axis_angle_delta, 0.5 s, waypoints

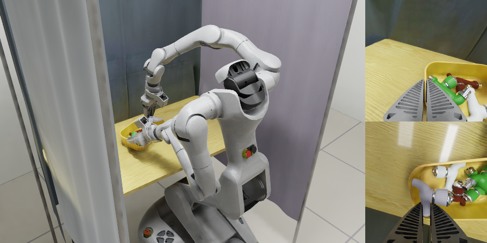R 598 -16 86, 27 -4 -96, -18 98 -9, 18. L 516 169 62, 81 18 -56, 27 -96 9, 4. Camera -848 954 1235, 63 -53 -56, -64 -77 0

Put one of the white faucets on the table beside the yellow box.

right position: 5.0 -14.0 1.0; rotation: 0.04 -0.13 0.99 34.4; gripper: 0.0
left position: 0.0 0.0 0.0; rotation: -0.35 -0.33 -0.88 0.1; gripper: 0.0
